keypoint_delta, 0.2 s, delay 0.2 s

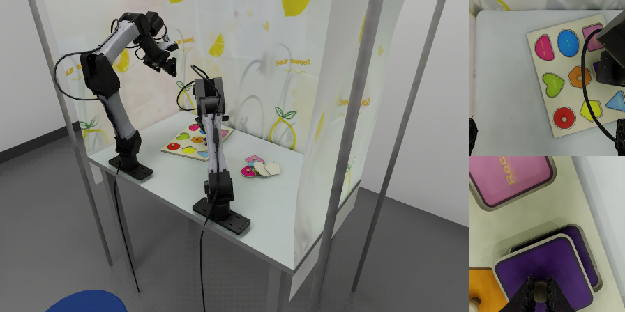R -107 746 1314, 8 98 16, 67 6 -74, 10. L -278 461 1345, 31 87 39, 78 0 -63, 94. Camera 787, 0 54 84, 100 0 0

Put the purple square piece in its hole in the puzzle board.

R497505499505501492492500507 L500500500
